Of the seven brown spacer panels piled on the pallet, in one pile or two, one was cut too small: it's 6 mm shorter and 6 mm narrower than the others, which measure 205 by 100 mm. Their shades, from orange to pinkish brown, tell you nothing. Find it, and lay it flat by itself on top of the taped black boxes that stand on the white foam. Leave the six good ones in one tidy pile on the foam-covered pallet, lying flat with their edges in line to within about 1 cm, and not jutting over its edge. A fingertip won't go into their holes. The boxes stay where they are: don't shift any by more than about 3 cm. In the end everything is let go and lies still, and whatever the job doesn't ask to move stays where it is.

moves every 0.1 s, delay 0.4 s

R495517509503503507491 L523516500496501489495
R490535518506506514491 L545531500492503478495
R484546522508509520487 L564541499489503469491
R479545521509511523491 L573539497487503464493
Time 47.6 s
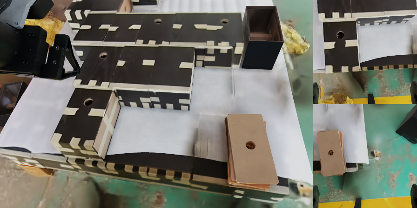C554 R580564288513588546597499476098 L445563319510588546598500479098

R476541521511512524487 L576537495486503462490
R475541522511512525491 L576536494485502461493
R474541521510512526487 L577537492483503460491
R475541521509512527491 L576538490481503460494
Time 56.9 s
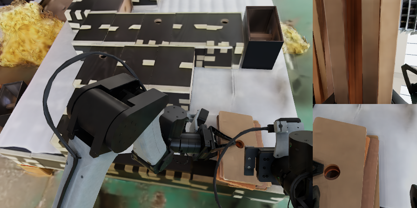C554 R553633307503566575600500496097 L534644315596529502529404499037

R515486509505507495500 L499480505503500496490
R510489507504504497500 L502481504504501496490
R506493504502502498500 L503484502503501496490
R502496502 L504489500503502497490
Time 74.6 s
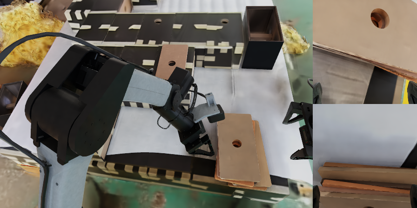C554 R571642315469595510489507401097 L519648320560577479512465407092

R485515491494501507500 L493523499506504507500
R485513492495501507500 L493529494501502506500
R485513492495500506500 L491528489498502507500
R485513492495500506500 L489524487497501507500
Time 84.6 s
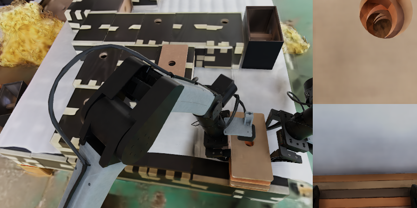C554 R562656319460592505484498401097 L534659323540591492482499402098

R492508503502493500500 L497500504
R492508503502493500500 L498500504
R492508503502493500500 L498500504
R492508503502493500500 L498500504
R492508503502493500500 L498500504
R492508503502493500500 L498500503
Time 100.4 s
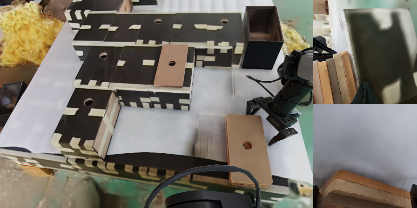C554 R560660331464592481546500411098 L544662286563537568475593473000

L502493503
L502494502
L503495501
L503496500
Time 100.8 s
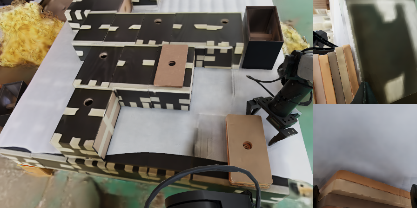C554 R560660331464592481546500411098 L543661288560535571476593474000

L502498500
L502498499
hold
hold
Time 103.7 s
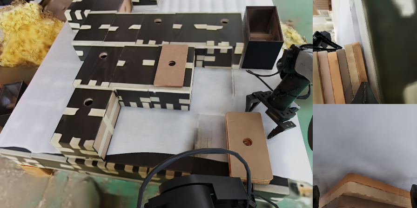C554 R561659336464592482546500411098 L544659293562534571478594474000

L497504499
L497504499
L498504499
L498504499
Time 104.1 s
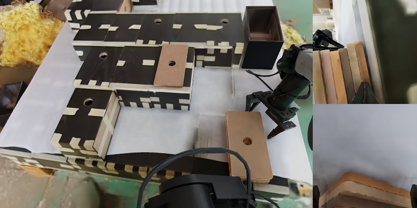C554 R561659336464592482546500411098 L544658294561533572479594475000

L498504499
L498504499
L498504499
L497504493
L496503488
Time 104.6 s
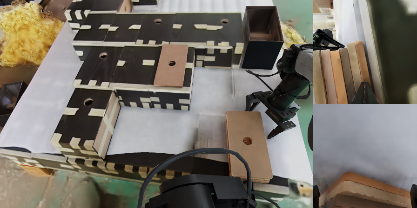C554 R561659336464592482546500411098 L544658294561533572479594475000

L496502483
L497501478
L498501480497503500500
L501501481496505500500
R500499499 L485485489493505498500
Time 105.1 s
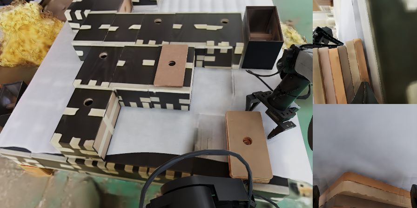C554 R561659336464592482546500411098 L544659294560532573479595475000

R500499498 L470467494491505496500
R500499497 L461455499486505494514
R500499496 L463450505483504492508
R500498498 L468459513473503493531
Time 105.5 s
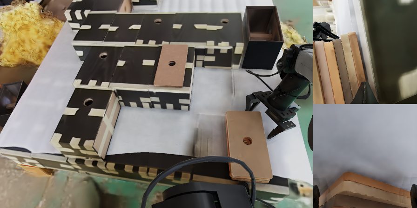C554 R561659336464592482546500411098 L540659293556533576477594475000

R500495500 L475466518465503494525
R501494501 L487466522458502490540
R501494501 L497465521456503487534
R501494501 L511474520454503486540
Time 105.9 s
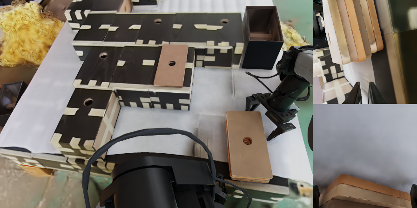C554 R560661335464591480546499411098 L521650297549545574473589464016

R501495502 L520480519454502485528
R501497501 L533489517454501485520
L543499516455500486509
L550507510462500487500
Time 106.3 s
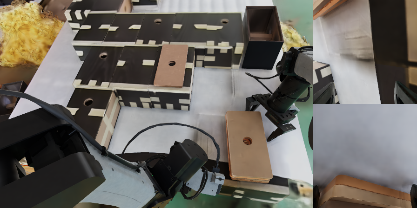C554 R560660335464591481546499411098 L505645309533577555474563427071

L553509507469500487500
L550507499479501487500
L546506496486501488500
L540504491490501489500
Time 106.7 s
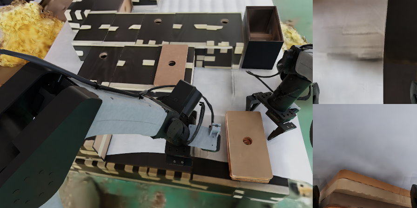C554 R560659335464592482546500411098 L507647320529594517483522404097

L539505490492501490500
L540505487494502491500
L542504487495503491500
L540499486495503491500
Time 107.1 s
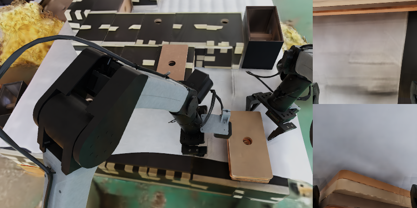C554 R560659335464592482546500411098 L516653325532595501486506401097

L537496486495503491500
L529495484495503492500
L523495483495503493500
L520496483495503494500
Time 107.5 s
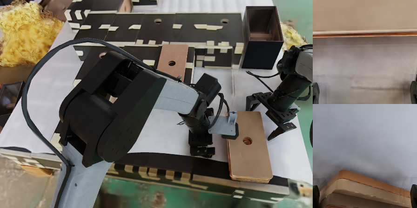C554 R560659335464592482546500411098 L523659326533594499488504401097

L519496484495504494500
L519495484495504494500
L518495484495504494500
L516496485495503494500
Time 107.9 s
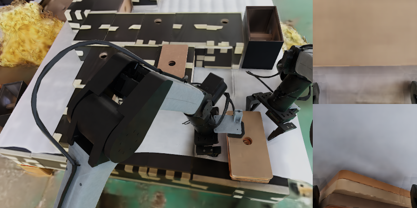C554 R560659335464592482546500411098 L526659327535594500488504401097

L511496490496502495500
L507495496498501496500
L503496499
L502497500
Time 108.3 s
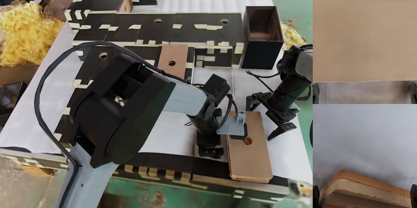C554 R560659335464592482546500411098 L528659324536593497487503401098

L501497501
L500498501
L500498501
L500498501
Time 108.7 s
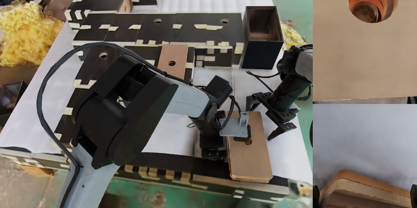C554 R560659335464592482546500411098 L531659322539592494485500401098

L499498501
L499498501
L499498501
L499498501
L499498501
L499498501
L502497502
L505495503
L507495503
L509495504
L510498502
L510500501
L511501501
L512503500
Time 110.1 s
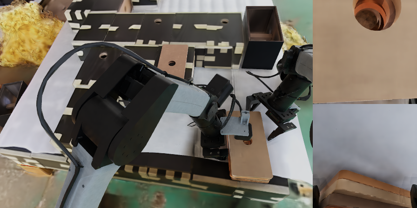C554 R560659335464592482546500411098 L532658323541591495485501401098

L510505499
L508505498
L507506498
L506506497
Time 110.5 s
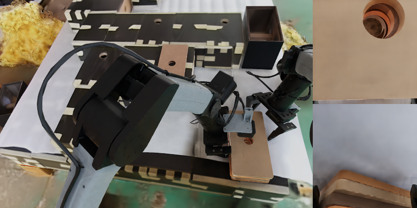C554 R560659335464592482546500411098 L533656324540591496486502401098

L506506497
L506506497
L505505497
L504504496
L503503496
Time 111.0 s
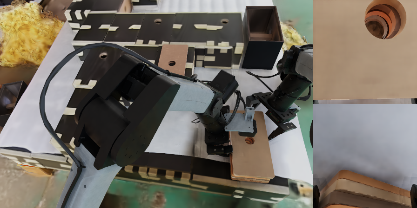C554 R560659335464592482546500411098 L534656325540592496486502401098

L503503496
L503503496
L502503496
L502503496
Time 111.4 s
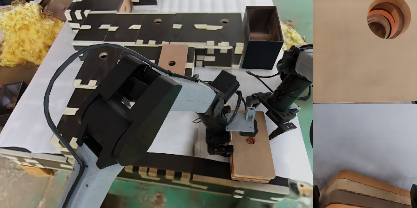C554 R560659335464592482546500411098 L535656325540592496486502401098

L502503496
L502503496
L502503497
L502503497
L501503497
L501503497
L501503496
L497501503
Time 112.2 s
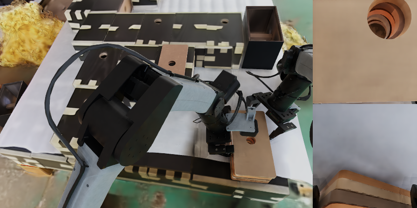C554 R560659335464592482546500411098 L535656325540592496486501401098

L493499509
R507497504500501500500 L490497511
R514495508 L486495514
R532493506501504500500 L478481514502498496500
R548503499501506500500 L472466512503496492500
R557510485496508501500 L458458507503492490500
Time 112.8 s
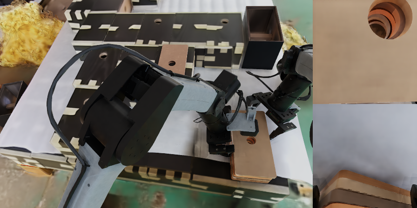C554 R560659335464592481546500411098 L535657325539592495486500401098

R558509482496509501500 L451448504504489488500
R546493482499509500500 L448447500503487487500
R535478481501510499500 L446453495501486488500
R524465476500511500500 L445459492500486489500
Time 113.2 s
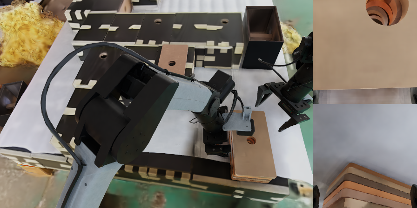C554 R567652338464592487543504410098 L533656325541591494487499401098

R520452478502513499500 L445461490500486489500
R518458476501515499500 L460476493499489493500
R516470472498516501500 L474491496498493497500
R509488479496512502500 L484501497498496500500
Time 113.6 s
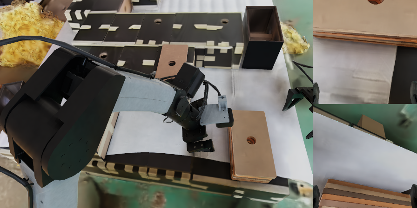C554 R584650331461591488531501405098 L521643324554584502498503400098

R504499490497508502500 L484502497499497501500
R500503498498505502500 L484501499499497501500
R499502500499503502500 L484501499499497501500
R499501502 L484501500500497501500
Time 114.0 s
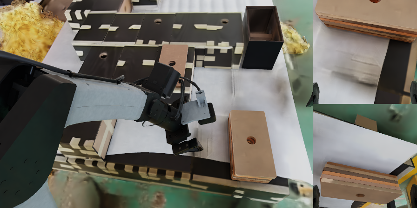C554 R591634322462592495518502402098 L511635321561579506508501400098

R498501502 L483501500500497501500
R498501502 L486499501501497501500
R499502502 L493495503
R499502501 L497493503
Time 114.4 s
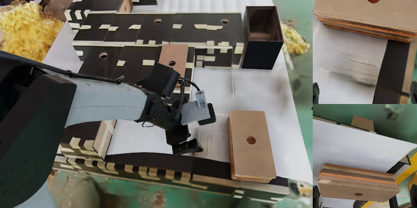C554 R592634320461592495515500401098 L511635321561579505508501400098

R500502501 L498496502
L498499501
R500502501 L498501501
R501502501
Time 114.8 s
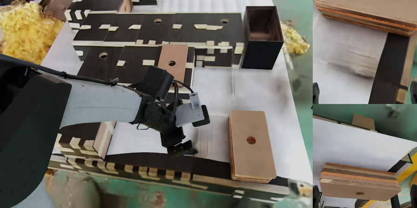C554 R592634321461592495513501401098 L508636320560580505511499401098

R501502501
R501502501
R501502501
R501502501
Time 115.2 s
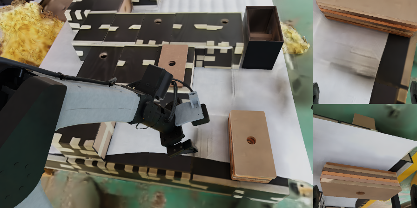C554 R592634321460592496513501401098 L507635321560580507511500401098

R500502500
R500503499
R500503499
R499503499
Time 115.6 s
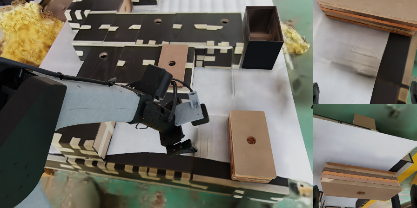C554 R592633321460592496513501401098 L507635321560580507511500401098

R499503499
R500502499
hold
hold
hold
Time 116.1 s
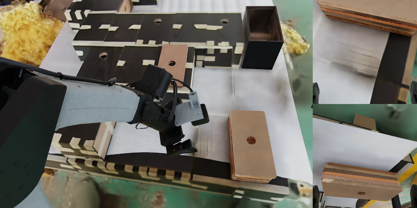C554 R592634321460592496513501401098 L507635321560580507511500401098

hold
hold
hold
hold
hold
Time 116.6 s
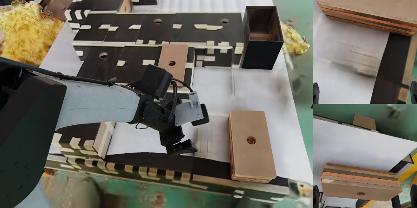C554 R592634321460592496513501401098 L507635321560580507511500401098

hold
hold
hold
hold
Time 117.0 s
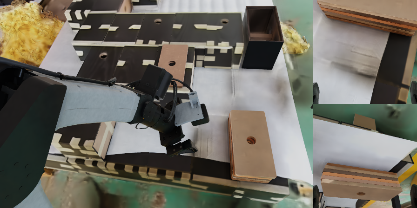C554 R592634321460592496513501401098 L507635321560580507511500401098

hold
hold
hold
hold
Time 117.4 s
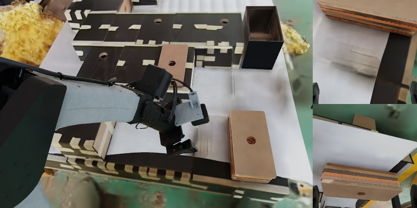C554 R592634321460592496513501401098 L507635321560580507511500401098

done
